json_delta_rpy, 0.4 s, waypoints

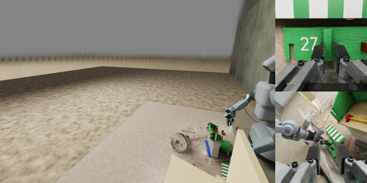R 288 -31 336, 13 94 -32, 72 -31 -61, 23. L 233 341 20, 26 -1 -97, -3 -100 0, 12. Camera 602 1836 1219, 44 -86 -28, -89 -45 0

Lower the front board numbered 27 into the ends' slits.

{"right": {"position": {"x": 0.1, "y": -0.1, "z": 0.0}}, "left": {"position": {"x": 2.9, "y": -4.3, "z": 47.9}, "rotation": {"roll": -0.7, "pitch": -2.2, "yaw": -1.3}, "grip": 0.00}}
